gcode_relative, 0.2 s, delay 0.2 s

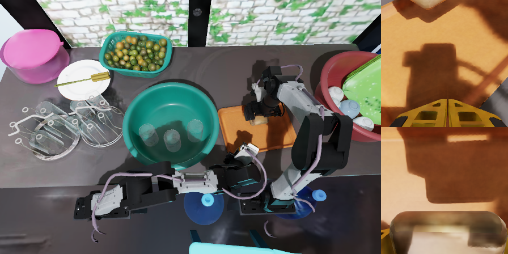R 341 -314 64, 5 1 -100, 14 -99 0, 75. L 195 -236 38, 74 -46 -49, -56 -82 -6, 0. Camera -24 -17 823, 39 -1 -92, -3 -100 0

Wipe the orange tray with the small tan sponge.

T1 G91 G1 X0.0 Y0.0 Z0.0 A0.0 B0.0 C0.0 S33.5
T2 G91 G1 X1.4 Y0.5 Z-0.4 A0.0 B0.0 C0.5 S0.0
